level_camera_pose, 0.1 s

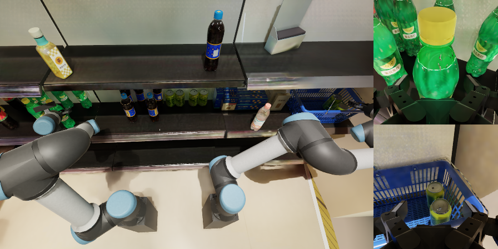R 980 734 660, 22 50 84, 97 0 -26, 85. L -734 819 641, -39 57 72, 88 -1 48, 85. Camera 960, 1 82 57, 100 -2 0
R745684415522550584597500474085 L317705410461557572588499548085

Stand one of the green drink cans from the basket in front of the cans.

L321699402461557572588499548085
